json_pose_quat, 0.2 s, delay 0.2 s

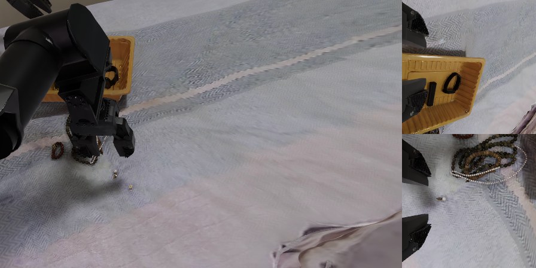R 493 -118 97, 8 15 -99, 89 -46 1, 44. L 483 327 183, 58 -45 -69, -38 -89 26, 47. Camera 408 -733 818, 29 60 -75, 90 -44 0
{"right": {"position": [0.493, -0.118, 0.097], "rotation": [0.042, -0.851, -0.518, -0.075], "gripper": 0.044}, "left": {"position": [0.483, 0.327, 0.183], "rotation": [0.194, 0.908, -0.134, 0.345], "gripper": 0.047}}

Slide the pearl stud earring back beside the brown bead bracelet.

{"right": {"position": [0.492, -0.116, 0.098], "rotation": [0.045, -0.851, -0.518, -0.075]}, "left": {"rotation": [0.193, 0.908, -0.135, 0.346]}}
